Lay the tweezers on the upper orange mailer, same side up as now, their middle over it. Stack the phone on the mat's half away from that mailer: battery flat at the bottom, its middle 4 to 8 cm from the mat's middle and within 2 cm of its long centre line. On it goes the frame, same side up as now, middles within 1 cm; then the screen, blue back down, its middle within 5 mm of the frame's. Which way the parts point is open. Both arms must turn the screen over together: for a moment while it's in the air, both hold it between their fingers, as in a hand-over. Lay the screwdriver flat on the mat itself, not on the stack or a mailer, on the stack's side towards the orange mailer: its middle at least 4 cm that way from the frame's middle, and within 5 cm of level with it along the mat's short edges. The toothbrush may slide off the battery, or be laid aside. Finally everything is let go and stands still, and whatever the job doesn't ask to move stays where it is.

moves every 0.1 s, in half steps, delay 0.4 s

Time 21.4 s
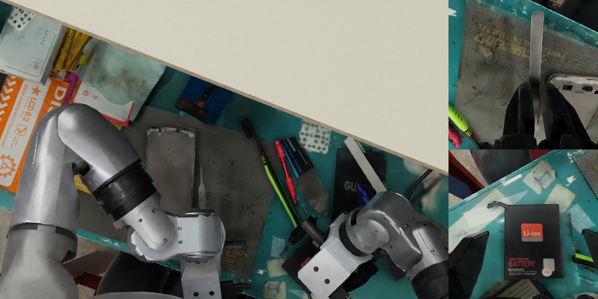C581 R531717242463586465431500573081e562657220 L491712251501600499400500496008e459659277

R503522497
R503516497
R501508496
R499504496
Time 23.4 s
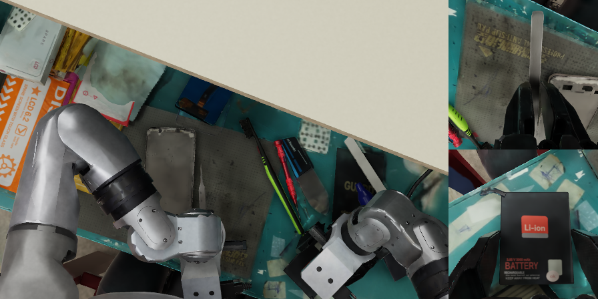C581 R533717242465586463430502571060e562657221 L491712251501600499400500496008e459659277

R496496501
R497496503
R499496504
R499498504
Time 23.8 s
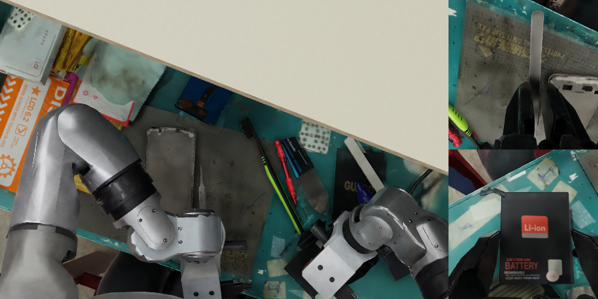C581 R533715242465586463430501571060e562655221 L491712251501600499400500496008e459659277

R499498504
hold
hold
hold
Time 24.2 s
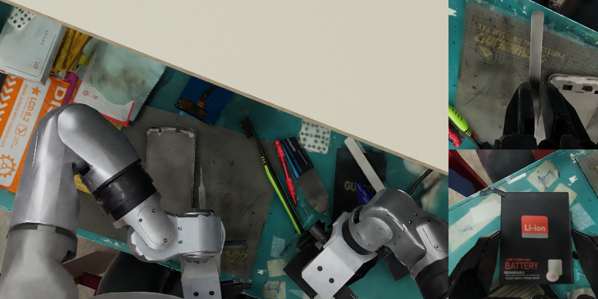C581 R532715243464586464430500571060e562655221 L491712251501600499400500496008e458659277

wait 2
L491496503498502501493
L480494509495504504493
L459488516489508506493
L447482519485512505493
R501500502500506500490 L438482523486514502493
R499500504500512500490 L439486518485516501493
R496500508500524500490 L439492518489514499493
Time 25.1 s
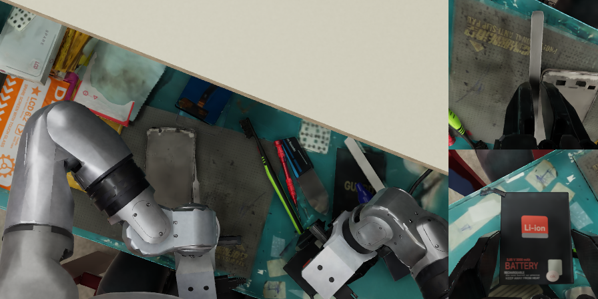C581 R532715243464586464430500571060e562654221 L487712254498600497400498496008e452656278

R495500510498534501490 L435496519493514498493
R494498513498542501490 L432498523498512494493
R492498515500546500490 L431500527502510493493
R492498515500546500490 L431500527504510494493
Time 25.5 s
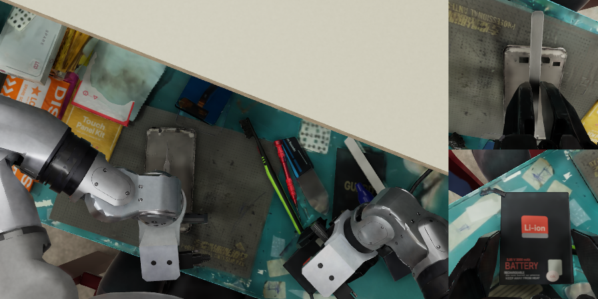C581 R532715244462586467435500576060e563654220 L475709260496600491400496502008e437647276

R490500516500546500490 L431502527505512496493
R491500518500544500490 L432502529506512498493
R493500517497546499490 L430502530506510498493
R495498516498546501490 L428502530506510498493
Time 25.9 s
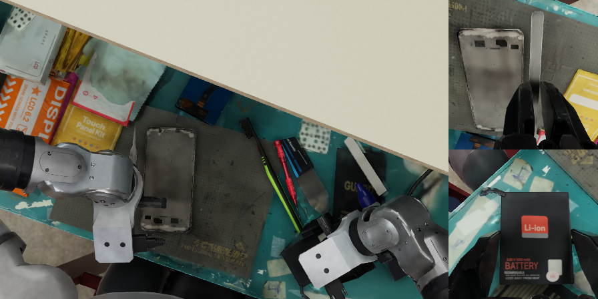C581 R531715245454586478457500590060e564653217 L462708266499600493400500505008e424640268

R494498515500546500490 L424502531504510499493
R494498515500544500490 L424504531503510501493
R492500515499544498490 L422504532503508501493
R494500515497546499490 L422504532501508502493
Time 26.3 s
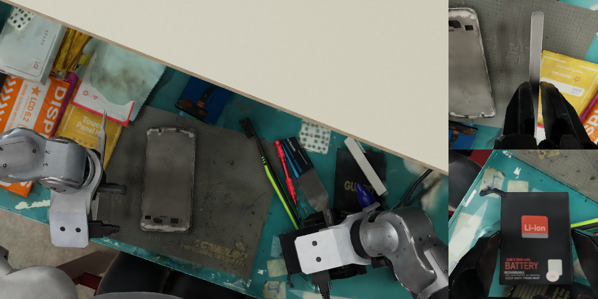C581 R530714248450586491483500599060e564652214 L450708272502600498401502511008e418636260

R496500514497546499490 L419502535501506504493
R496500514500546500490 L419504535499506504493
R496500514500546500490 L418506538500504506493
R496500514499544498490 L425510533500504506493
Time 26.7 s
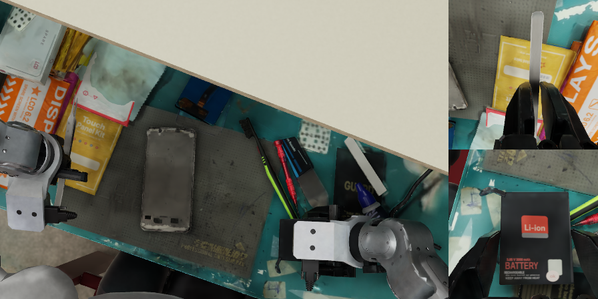C581 R529714251450586507514500599060e565651211 L437708278503600499402503518008e416634256

R496498514497544499490 L433514526498502507493
R494500513497544499490 L453518516498500507493
R495500510497544499490 L468522506500498506493
R495500510497544499490 L479520501
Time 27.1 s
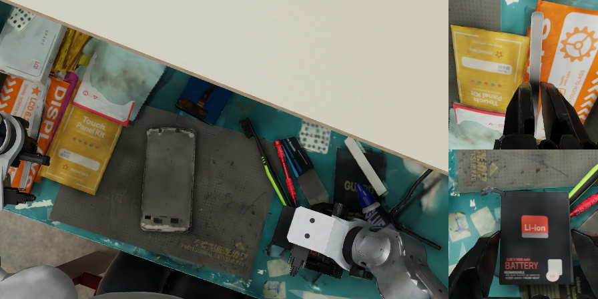C581 R528714253453586520538500592060e564652210 L427709283502600499402502522008e416634256

R495500510498544501490e487538492 L485516501
R496500508500534500490e487536494 L487512500
R501496508501524497490 L487510500
R504496507501512496490 L487506500
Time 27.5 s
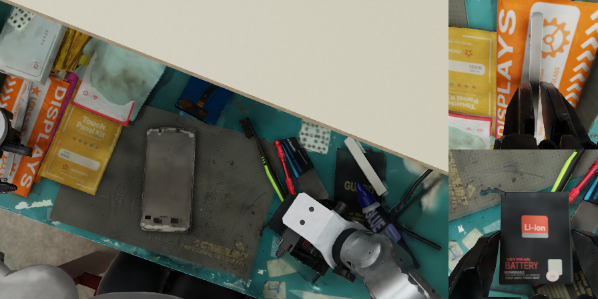C581 R527714256461587531562500578060e563655210 L422712285501600499403501523008e417636258

L489504499
R501502496 L489502497499496503514
L489502497499496503513
L489502497499498503509
